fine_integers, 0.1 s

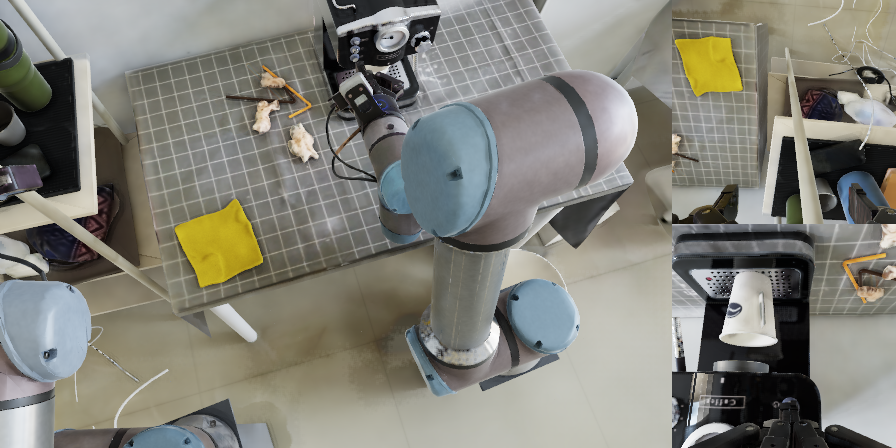R 527 -211 955, 95 -14 -26, 14 99 0, 1. L 377 357 1158, 48 0 -88, 3 100 1, 88. Camera -25 50 1743, 33 -13 -93, -36 -93 0
52667,-21091,95520,1334,18326,-1015,78,37748,35650,115778,462,26444,51,8758

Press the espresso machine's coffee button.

52736,-21068,98573,1343,18323,-1004,39,37749,35650,115783,462,26443,50,8760
